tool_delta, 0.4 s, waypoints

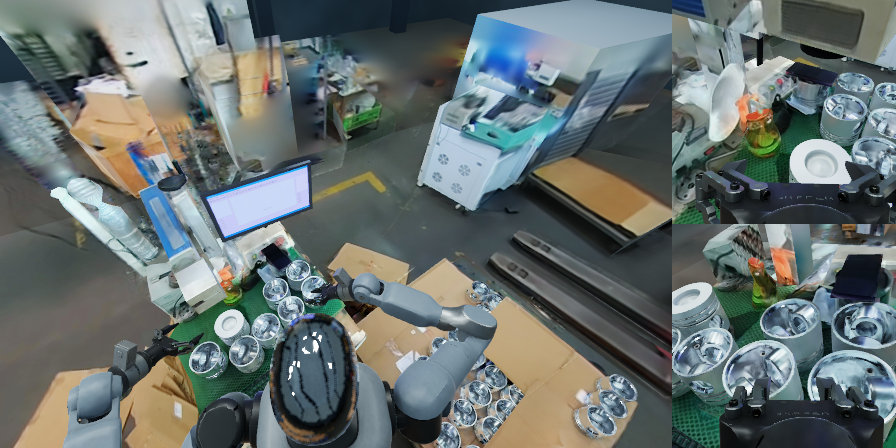R -127 1034 514, -74 64 20, 40 19 89, 49. L -511 924 347, 26 60 76, 95 0 -32, 103. Camera 1177, -1 75 66, 100 2 0

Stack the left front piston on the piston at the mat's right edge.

R544402603514456466500
